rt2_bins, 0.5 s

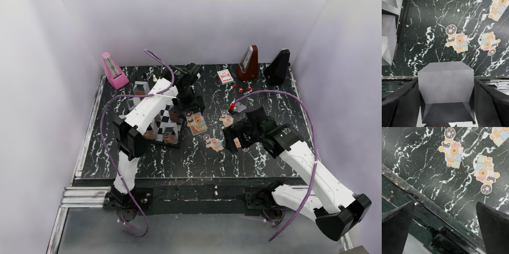R 195 -149 204, 45 45 -77, 58 -80 -14, 88. L 321 14 196, 16 -16 -97, 25 -95 20, 62. Camera -157 -3 956, 48 3 -88, 0 -100 -3

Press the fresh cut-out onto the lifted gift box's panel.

0 128 129 130 129 126 129 0 163 166 157 136 81 120 87
